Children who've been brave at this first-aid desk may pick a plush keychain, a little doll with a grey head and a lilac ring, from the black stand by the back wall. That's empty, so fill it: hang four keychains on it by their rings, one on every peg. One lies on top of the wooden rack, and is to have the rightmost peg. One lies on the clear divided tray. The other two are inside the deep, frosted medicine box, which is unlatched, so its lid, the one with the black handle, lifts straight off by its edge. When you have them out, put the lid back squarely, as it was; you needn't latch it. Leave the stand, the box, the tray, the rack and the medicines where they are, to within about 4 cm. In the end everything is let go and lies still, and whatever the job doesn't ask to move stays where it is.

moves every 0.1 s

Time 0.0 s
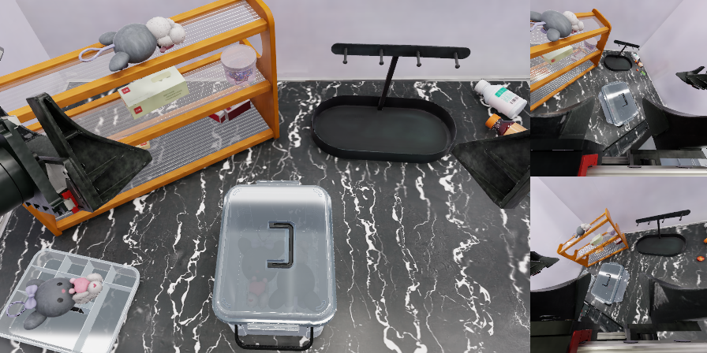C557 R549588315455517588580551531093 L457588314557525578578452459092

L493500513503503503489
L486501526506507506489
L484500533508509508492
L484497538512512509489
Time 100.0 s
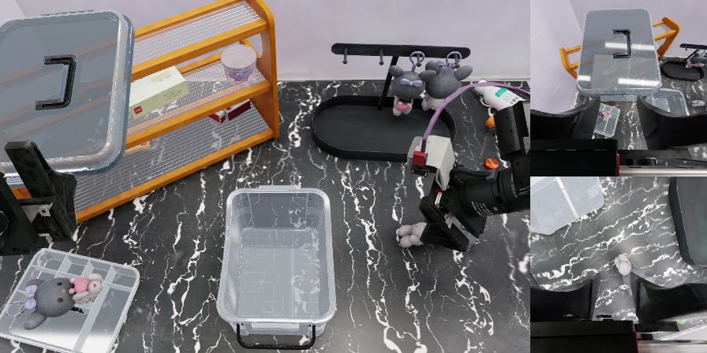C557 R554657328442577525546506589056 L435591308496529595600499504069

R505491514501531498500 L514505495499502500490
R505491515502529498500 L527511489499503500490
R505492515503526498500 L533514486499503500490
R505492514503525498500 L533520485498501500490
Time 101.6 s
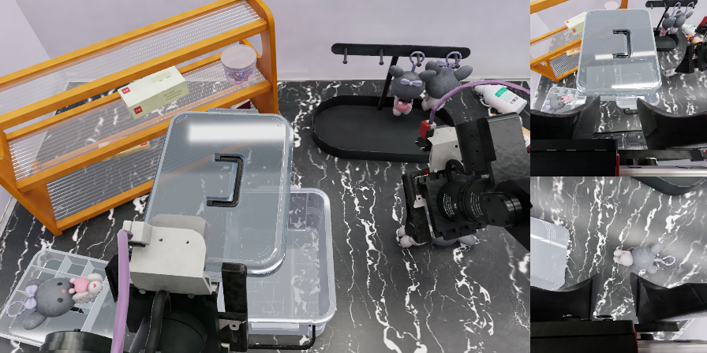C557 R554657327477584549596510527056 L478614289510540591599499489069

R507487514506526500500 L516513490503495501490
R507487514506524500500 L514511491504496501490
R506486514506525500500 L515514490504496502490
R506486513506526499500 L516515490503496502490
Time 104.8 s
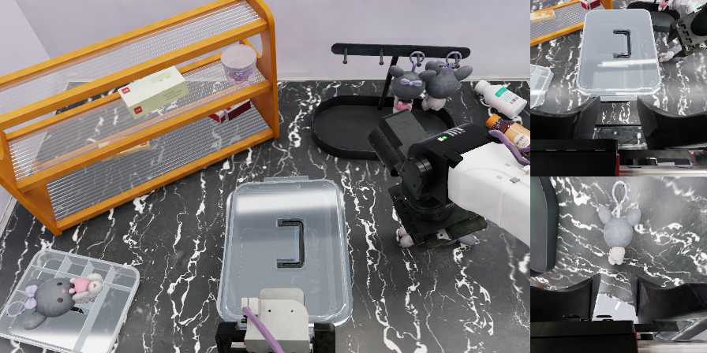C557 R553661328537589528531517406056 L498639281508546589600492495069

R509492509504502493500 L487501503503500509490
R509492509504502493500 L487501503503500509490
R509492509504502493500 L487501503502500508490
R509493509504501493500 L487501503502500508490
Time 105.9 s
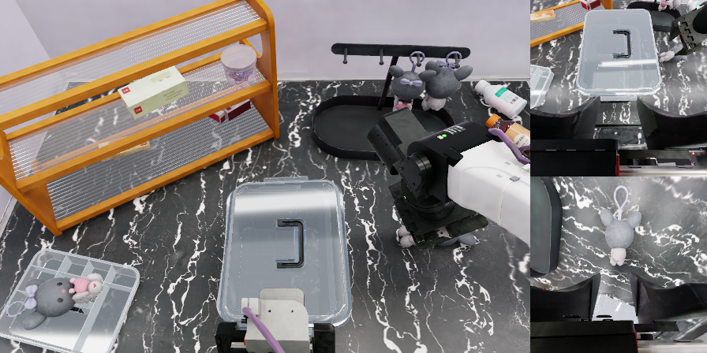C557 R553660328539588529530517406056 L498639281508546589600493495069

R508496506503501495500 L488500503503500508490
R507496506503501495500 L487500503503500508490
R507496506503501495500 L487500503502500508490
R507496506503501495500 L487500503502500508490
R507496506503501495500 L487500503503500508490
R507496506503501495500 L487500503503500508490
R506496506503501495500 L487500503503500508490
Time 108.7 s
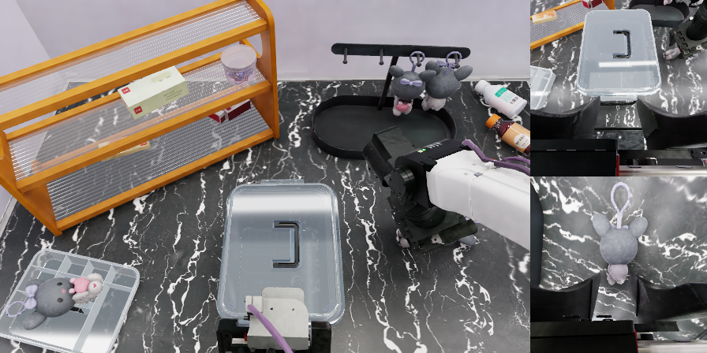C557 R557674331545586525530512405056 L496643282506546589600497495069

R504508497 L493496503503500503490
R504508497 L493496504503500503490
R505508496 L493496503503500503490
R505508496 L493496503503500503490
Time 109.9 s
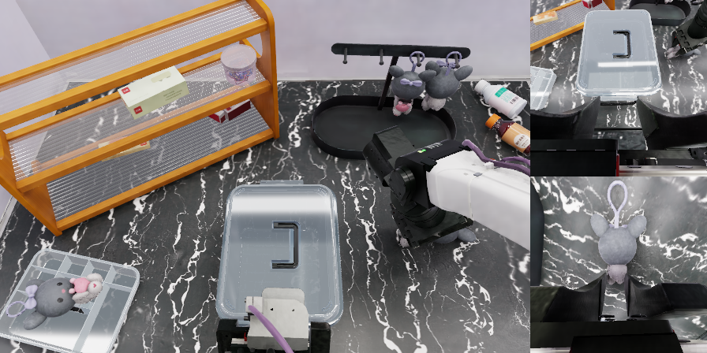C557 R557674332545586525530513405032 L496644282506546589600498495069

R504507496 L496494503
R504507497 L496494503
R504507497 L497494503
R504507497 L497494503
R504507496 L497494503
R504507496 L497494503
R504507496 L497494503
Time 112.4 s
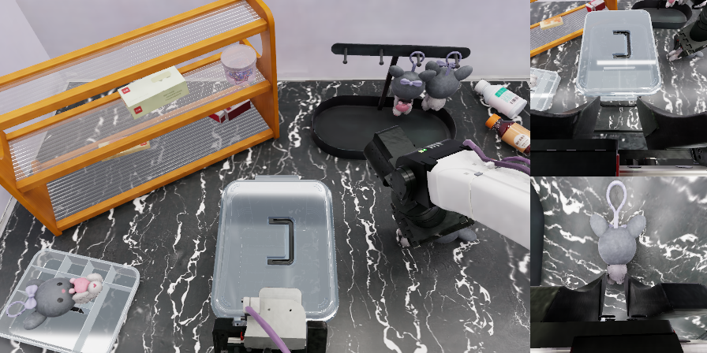C557 R557674332545586525530512405031 L494643283504543590600500495069

R502475496 L501503502
R500465501501497500490 L501505502
R499460503503495499490 L501507501
R498457509507491497490 L500509501
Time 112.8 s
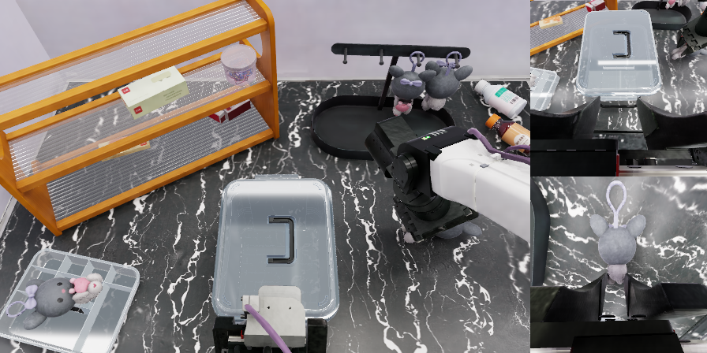C557 R558669332546586523531509405031 L495643284504543590600499496069

R496455516511487494490 L499511501
R495459521515483491490 L499512501
R494463526518480489490 L500512501
R491466531520478489490 L500510501
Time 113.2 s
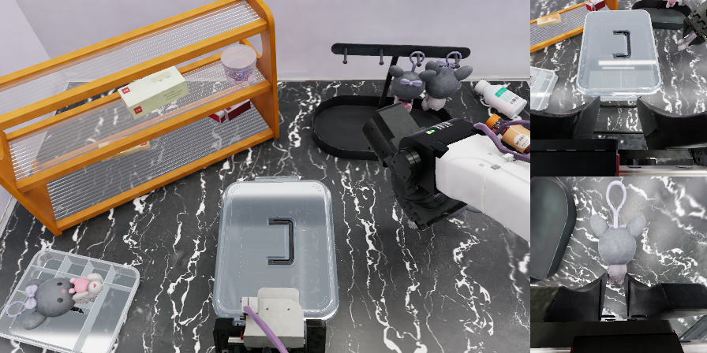C557 R557661336548580537545514412031 L495645284504543590600498496069

R492468533521477488490 L500509501
R491469534522477488490 L499508500
R489469535523477488490 L499507500499501503490
R487467536524477489490 L499507500499502503490
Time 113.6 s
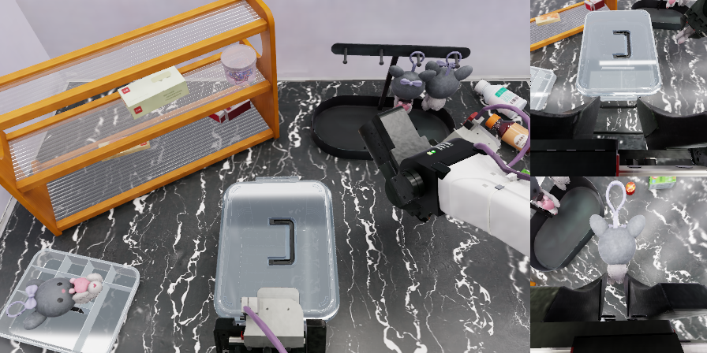C557 R557659343546568556565517426031 L495645284504543590600498496069

R485465537525477489490 L499507500499502503490
R483464537525477489490 L499507500499501503490
R480463536526477490490 L498507500
R478462535527477490490 L498506499
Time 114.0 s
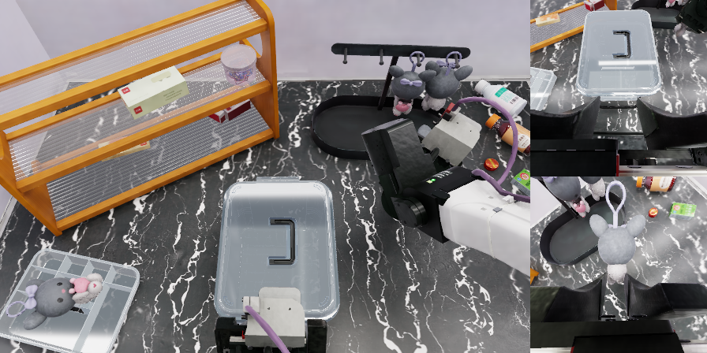C557 R555658351540555574582516444031 L495645284504543590600498496069

R477461534527477491490 L498506499
R475459534528476492490 L498506499
R472458534528475493490 L499506499
R470462532528475493490 L499506499
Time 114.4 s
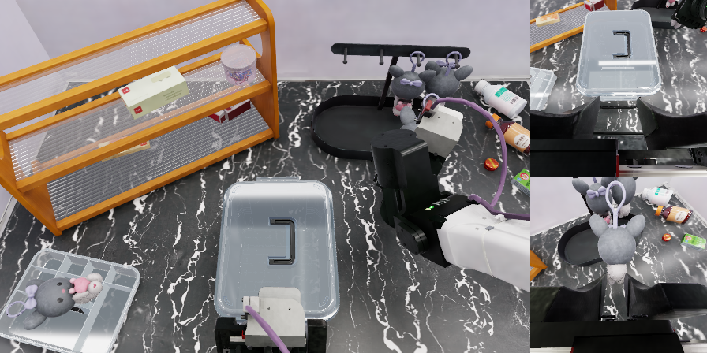C557 R552654358529538588593512464031 L495645284504543590600498496069

R469467531526475493490 L499506499
R470473530525475493490 L499506499
R471474529524476493490 L498506499
R476475529524479495490 L498506499
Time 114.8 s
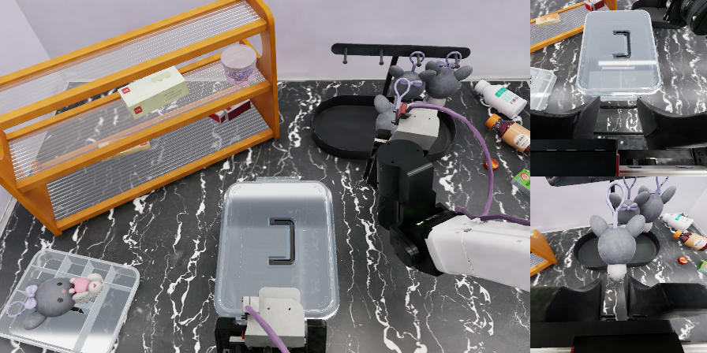C557 R546655366513524596599506485031 L495646284504543590600498496069

R480475527523482496490 L499506499
R483474521520485498490 L499505499
R486474518517489500490 L500505499
R488472515516491502490 L500505499
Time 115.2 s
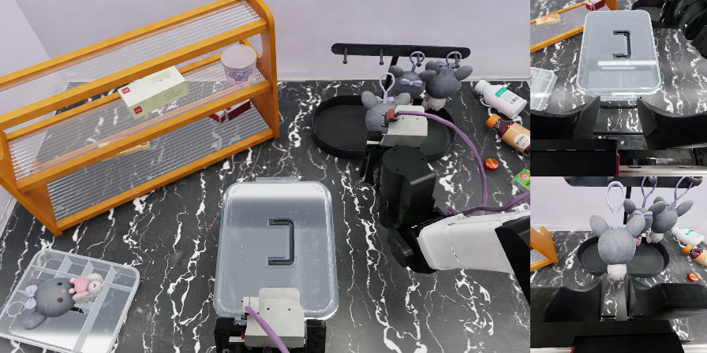C557 R544657371505516599600501495031 L495646284504543590600499496069

R489473515514493504490 L500505499
R490475515513494504490 L500505499
R490474516513495504490 L500505499
R490472516514495504490 L500504499
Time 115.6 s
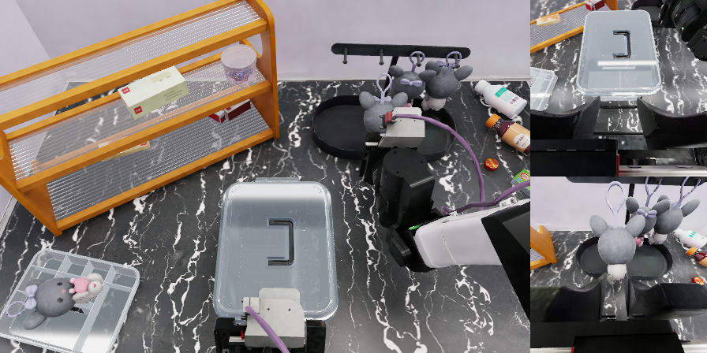C557 R544659374503514599600500497031 L495646284504543590600499496069

R491472516514495504490 L500504500
R491471513513496505490 L501503499
R491469511512496505490 L501503499
R491467509512496505490 L501502499
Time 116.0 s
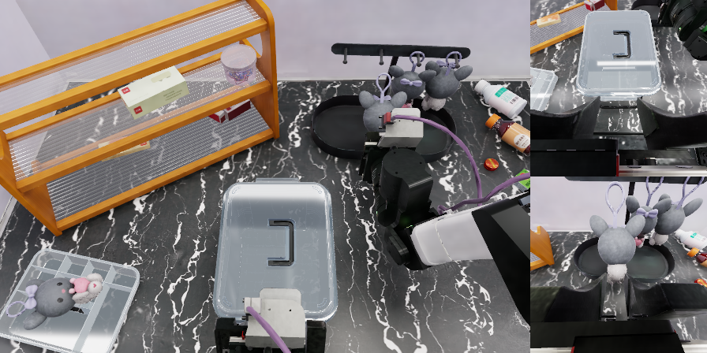C557 R544660375503513599600500497031 L494646284504543590600500495069

R491467508512496505490 L501502499
R491468508511496504490 L501502499
R491469508511496504490 L501502499
R491469508511495504490 L501502499
R491469508511495504490 L501502499
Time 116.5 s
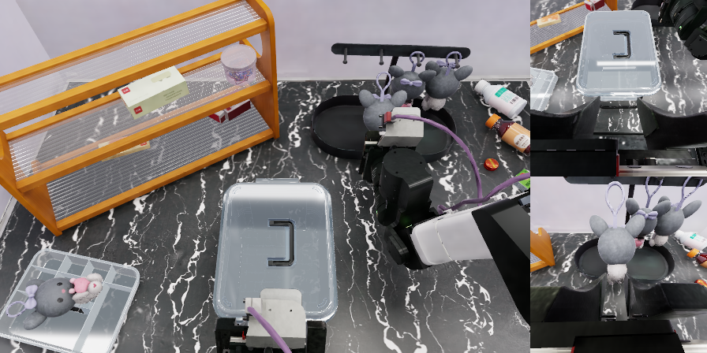C557 R544660375503512599600500497031 L494647284504543590600500495069

R491469507511495504490
R491470507511496504490
R491470507511496504490
R491470507511496504490
R491470507510496504490
R491471507510496504490
R491471507510496504490
R490471507510495504490
R490471507510495504490
R490471507510495504490
R491471507510496504490
R491471507510496504490
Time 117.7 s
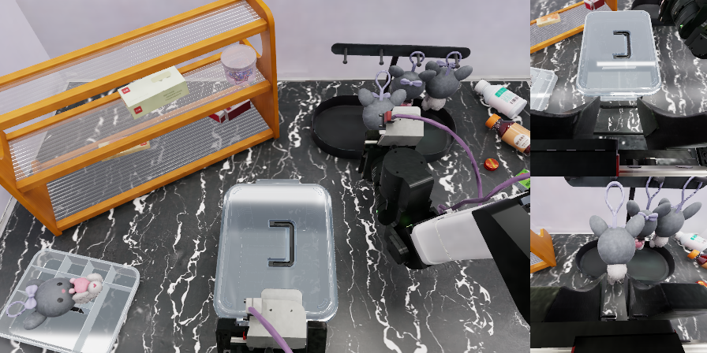C557 R543659376502511599600501498031 L495647284504544590600500495069

R492472507510496504490
R493474505509497503490
R494476505509497503490
R495476505508497503490
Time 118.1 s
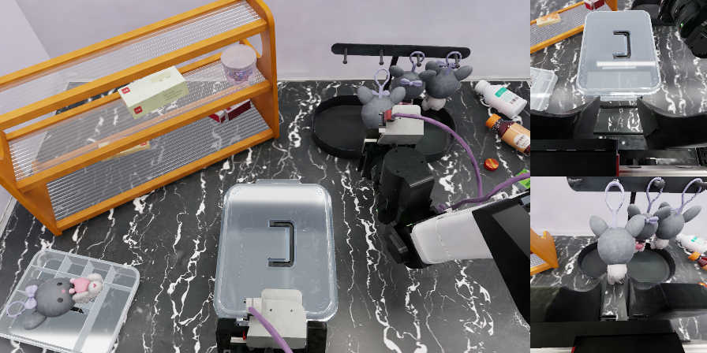C557 R543658376502510600600501498031 L495647284504544590600500495069

R495476505508497503490
R495477505508497503490
R495477505508498503490
R495477505508498503490 L500500500500500500519
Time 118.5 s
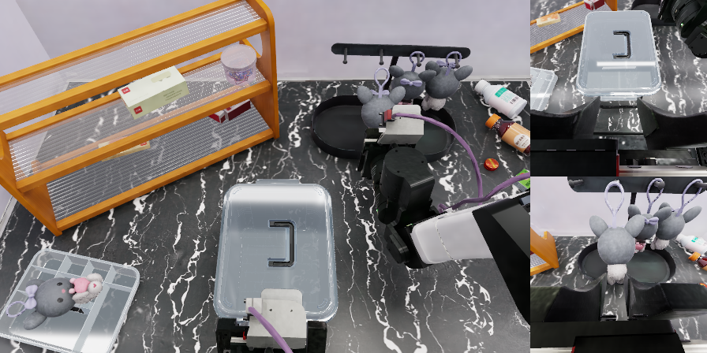C557 R543658376501509600600501499031 L495647284504544590600500495069

R495477505508498503490 L500500500500500500519
R495477505508498503490 L500500500500500500518
R494477505508497503490
R495479504507498503490
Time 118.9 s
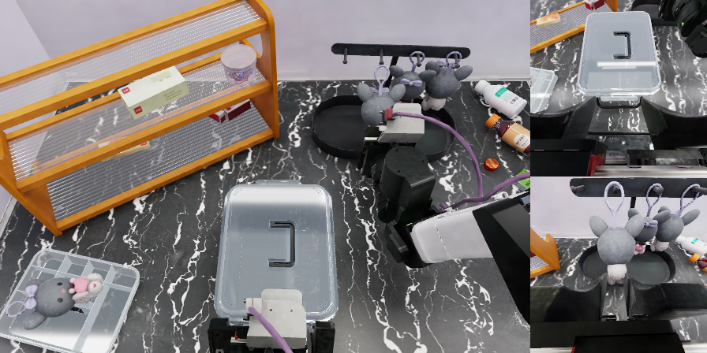C557 R543657377501508600600502499031 L495647284504544590600500495087

R496482503506498502490
R496483503506498502490
R496483503506498502490
R496483503506498502490
R496483503505498502490
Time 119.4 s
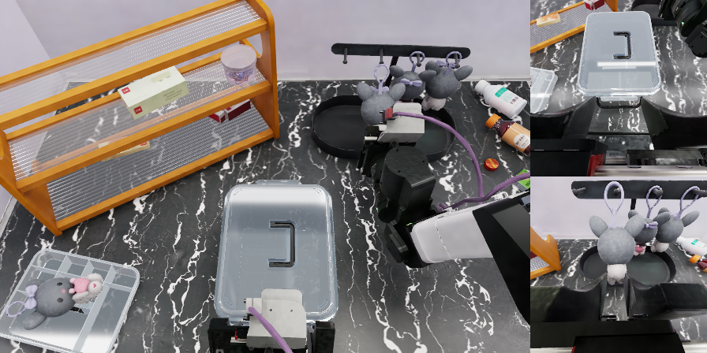C557 R542656377501507600600502499031 L495647284504544590600500495087

R497484503505498502490
R497485502505499502490
R498486502505499502490
R498487502504499502490
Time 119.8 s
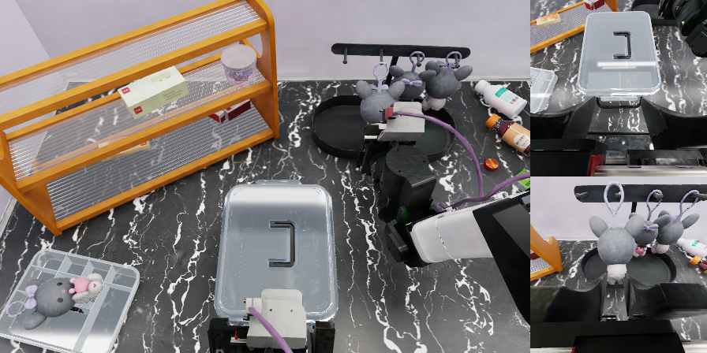C557 R542655377500506600600503500031 L495647284504544590600500495087

R498487502504499502490
R498489501503499501490
R498489501503499501490
R498488501503499501490
R498489501503499501490
R498489501503499501490
R498489501503499501490
R498489501503499501490
R498489501503499501490
R498489501503499502490
R499489501503499502490
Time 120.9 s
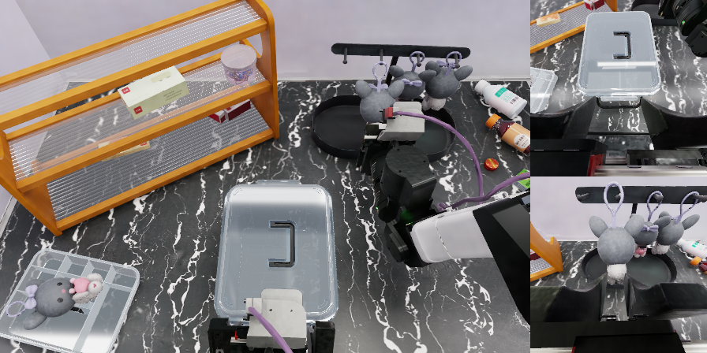C557 R542655377500505600600503500031 L495647284504544590600500495087

R499490501503500501490
R500490501503500501490
R500491501
R500492501
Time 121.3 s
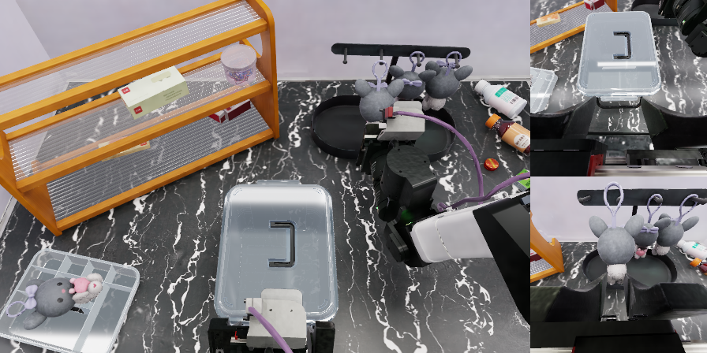C557 R542654377499504600600503501031 L495647284504544590600501495087

R500492501
R500493501
R500493501
R501493507502500501509
R503492513
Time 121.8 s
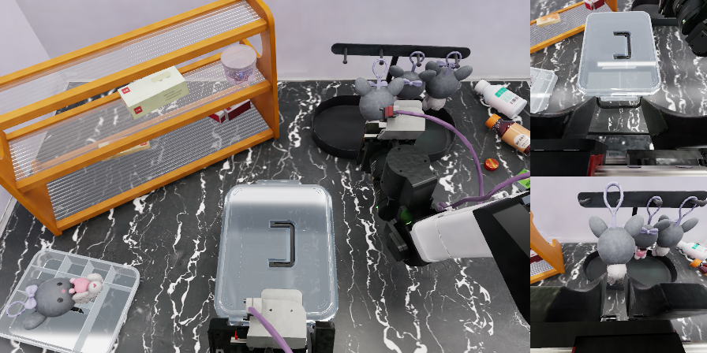C557 R542653378499503600600504501031 L495647284504544590600501495087

R504494518
R505501518
R503515512497500499500
R501526506495499498500
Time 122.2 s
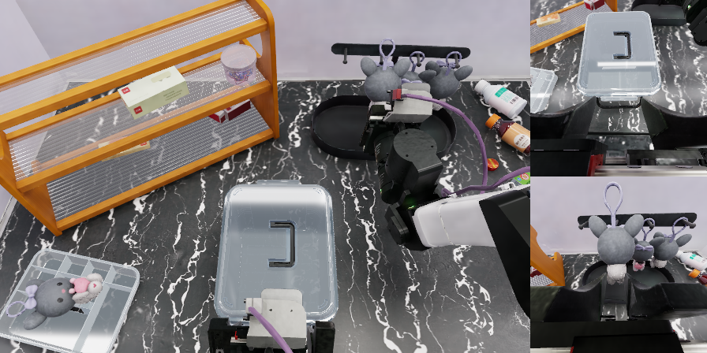C557 R543648384500498600600505500031 L495647284504544590600501495087

R500529502494499498500
R500527502495499498500
R501520502497500499500
R501518502
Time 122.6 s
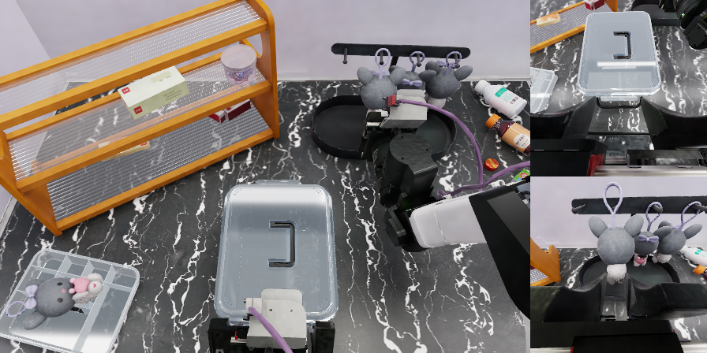C557 R543654384499501600600504501031 L495647284504544590600501495087

R501517502
R500514502
R500511502
R501508501
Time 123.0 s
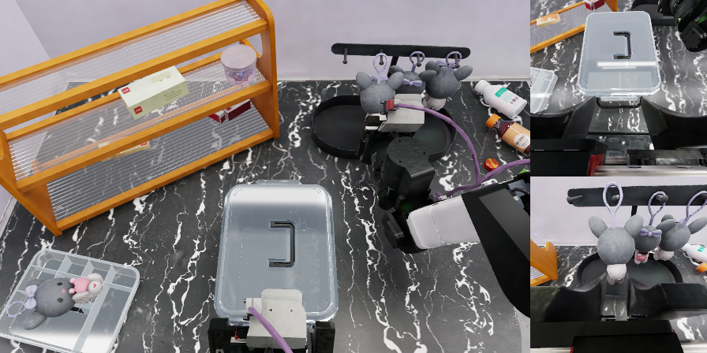C557 R543656384499502600600504501031 L495647284504544590600501495087

R501506501
R501506501
R501507501
R501507501
R501508501
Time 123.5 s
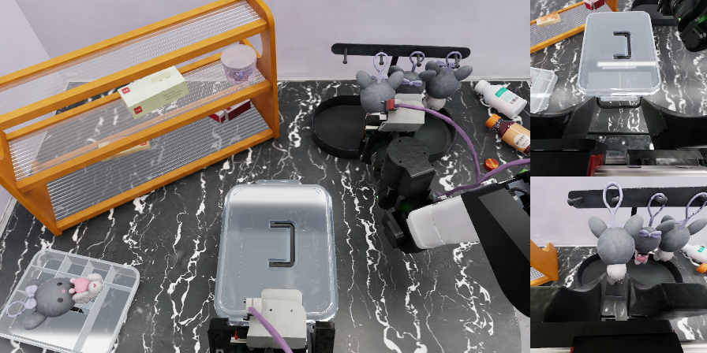C557 R543656384499501600600504501031 L495647284504544590600501495087

R501507500
R501506500
R501505500
R500505500
R501505500
R500505500
R500505500
R500505500
R500504500
R500504500
R500504500
R500503500
R500503500
R500503500
R500503500
R500504500
R500504500
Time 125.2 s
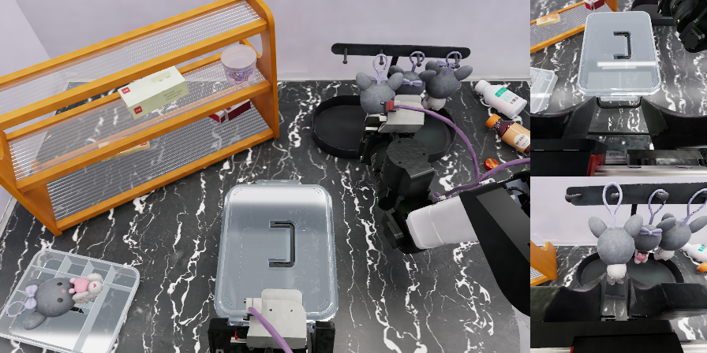C557 R543657384499502600600504500031 L495647284504544590600501495087

R500503500
hold
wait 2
R501502503500500500509 L500496494
R502502507 L500491487
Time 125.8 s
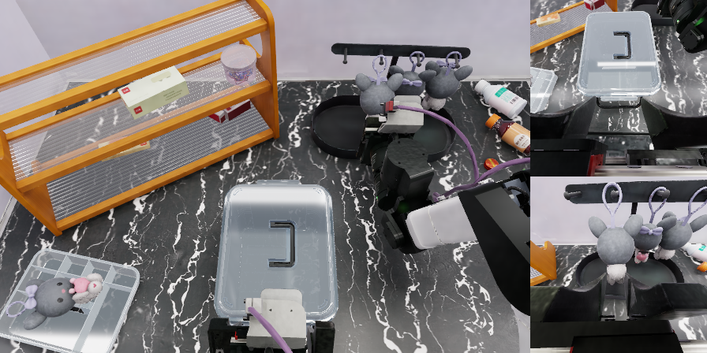C557 R543657385499502600600504500032 L494647284503544590600501496087

R502503510 L498480483
R503504511 L496469481
R502507510 L486461489499497497500
R501509509 L476458498498494497500
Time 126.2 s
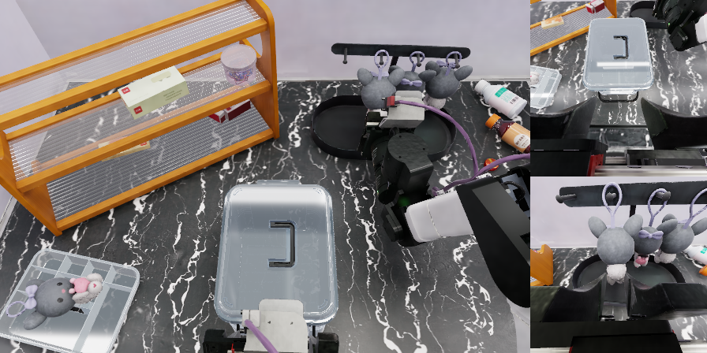C557 R544658388500501600600504500032 L494640280504544590600500496087

R500510506 L474466503498493497500
R499509505 L469467510497491495500
R499508505 L465471518497488493500
R499508506 L461472525496485492500
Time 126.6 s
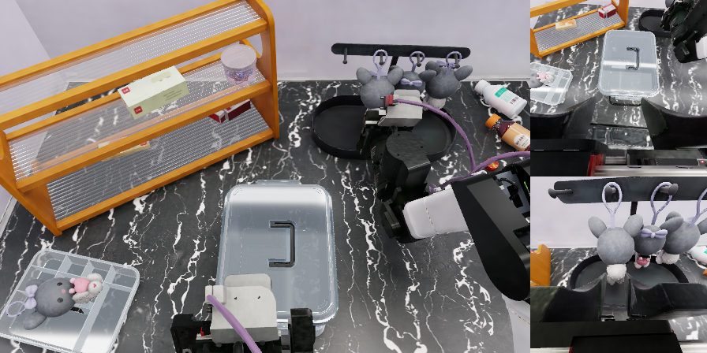C557 R544659390500500600600505500032 L487632284498545589600497504087

R500508504 L470477518496488493500
R500507502 L471478517496489493495
R500507500 L471478518496489493495
R500507499 L465476522495486492500
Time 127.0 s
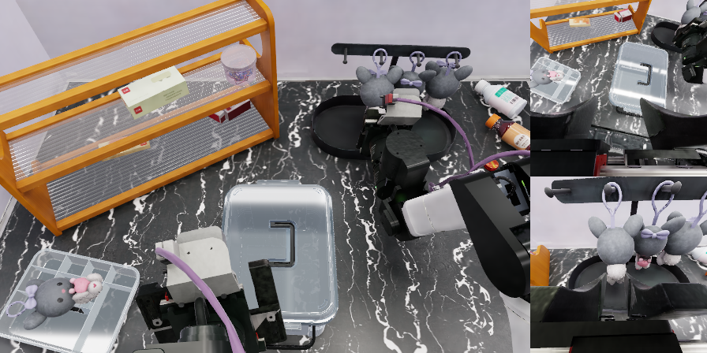C557 R544659391500500600600505500032 L479627291488548587598491519083

R500506499 L473479516496490493500
R500506499497499499526 L472480514496489492500
R500507499497499499526 L470484514495488492500
R500506499497499499519 L472487513495488493500
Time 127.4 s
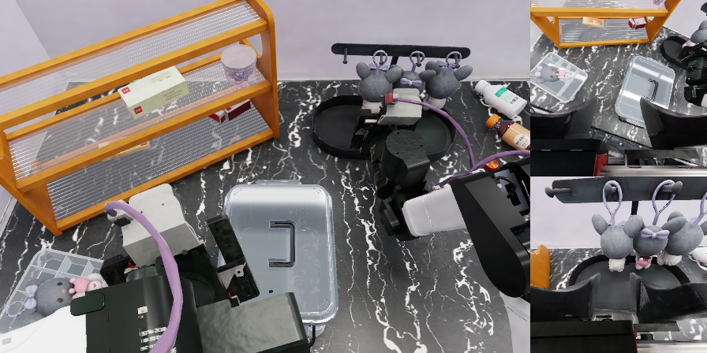C557 R544659391499500600600505501057 L471623298479552583593485533083

R500500489 L469488513495486491495
R500493479 L469491510494485490495
R502481471 L466495510494482488494
R503466466 L467498508494480487500
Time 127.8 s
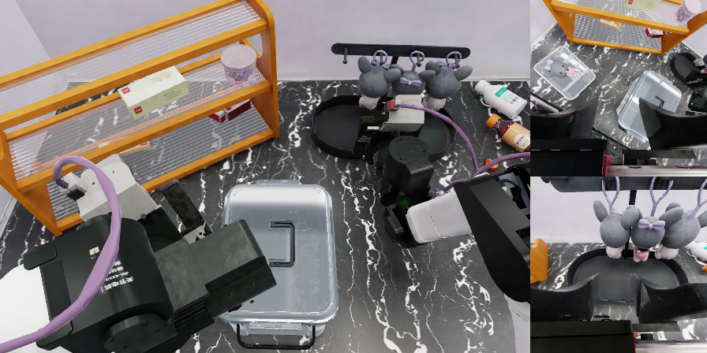C557 R545661388499504600600504501057 L462621303470557576586481548078

R501460475 L478498503495486489500
R508464473501496500500 L482500500496487489500
R515479470498493498500 L485501499497487489500
R524490463495491497500 L482501500497485488500
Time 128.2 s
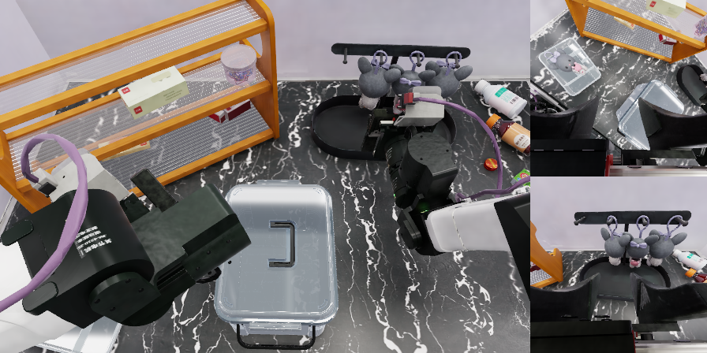C557 R548648380496499600600505504057 L455623306462564567575478563076

R528485465496490497500 L481503500497484488494
R529479466498489497500 L481505499497484488494
R525480465498487497500 L482506497497485488500
R514491471497488497500 L487505496498489491500
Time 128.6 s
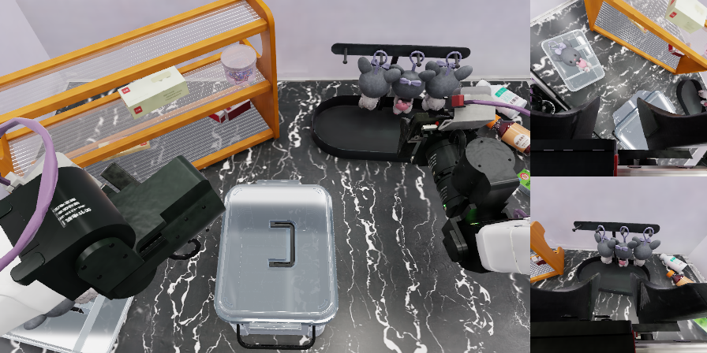C557 R559639372490497599599503510057 L450624308458569558562475575071

R513495470495488497500 L487508495498489491500
R513497469494487497500 L486511494497488491500
R520497463494487497500 L483514494496485491500
R515497470495489497500 L488510495497488492500
